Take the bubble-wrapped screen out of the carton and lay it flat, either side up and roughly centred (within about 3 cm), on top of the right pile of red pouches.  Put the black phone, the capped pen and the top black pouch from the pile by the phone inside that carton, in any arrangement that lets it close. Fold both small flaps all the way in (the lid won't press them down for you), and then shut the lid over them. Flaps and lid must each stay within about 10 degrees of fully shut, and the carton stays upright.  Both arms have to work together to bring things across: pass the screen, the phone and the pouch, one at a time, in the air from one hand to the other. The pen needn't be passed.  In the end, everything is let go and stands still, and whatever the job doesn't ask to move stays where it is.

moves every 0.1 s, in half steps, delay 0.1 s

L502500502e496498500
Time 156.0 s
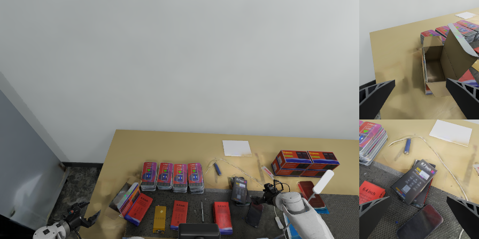C548 R619776357478582553592500538089e638696249 L391774338541557571586502449090e420743236

L506498506498504498500e488490503
L513496511496510496500e474480508
L517494517494514496500e463468512
L523494519490518495500e455458517
L527496520488520493500e447446525
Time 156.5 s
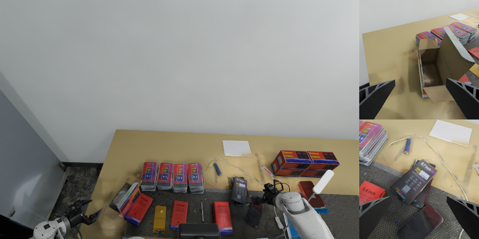C548 R619776357478582553592500538089e638696249 L394773341548557567582498443090e414738239

L529498520484520493500e444438531
L531502518480522493500e442430542
L533506518475522491500e443422553
L533510516471520492500e448416563
L531514514468518494500e454414573
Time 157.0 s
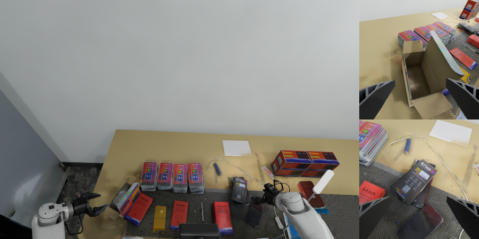C548 R619776357478582553592500538089e638696249 L401772346562560550571483432090e402724247

L527518514466516498500e463414584
L521522515466514500500e473416592
L519524515464512502500e484420601
L513524515464508506500e496426606
L511524519467506510500e508434608
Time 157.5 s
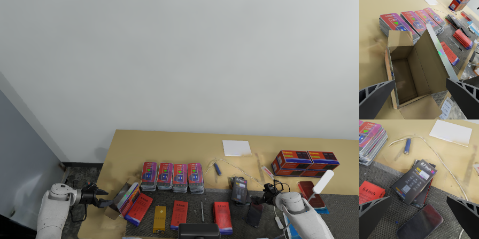C548 R619776357478582553592500538089e638696249 L409775351570568521561458433090e394701271

L509526521469506512500e521442611
L506524526473506514500e531450610
L508522532477506515500e538462606
L508522532479506517500e546472597
L512518535483506517500e549478589
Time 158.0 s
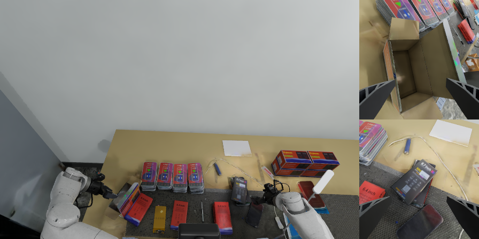C548 R619776357478582553592500538089e638696249 L412780359564577502563449441090e400689297

L514518537487506517500e551486579
L514516535489506517500e548492567
L514514531491506515500e543496556
L514512527495504510500e537498544
L511510519496504508500e528500532
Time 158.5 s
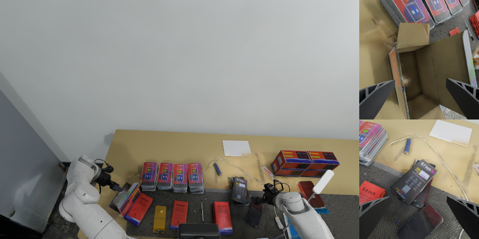C548 R619776357478582553592500538089e638696249 L416783368554584492567452444090e411685314

L505506510498504506500e517500519
L502502504e506500508
hold
hold
hold
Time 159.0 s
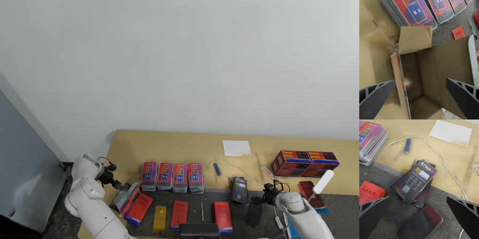C548 R619776357478582553592500538089e638696249 L417784370551585491568453443090e414685318

hold
L515506491
L529510484
L537510480502502500500
L537508480
L539506480504504502500
L537506482508506506500
